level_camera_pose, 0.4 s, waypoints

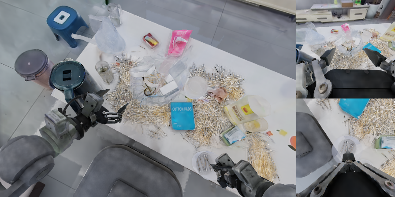R 263 653 -84, -13 98 17, 80 1 61, 1. L -107 497 164, 51 55 67, 80 -1 -60, 88. Camera 753, 0 95 30, 100 0 0
R566663229487598517580501561001 L473624291551555567580499440088

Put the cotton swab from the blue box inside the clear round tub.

R565680228487598516579501561000
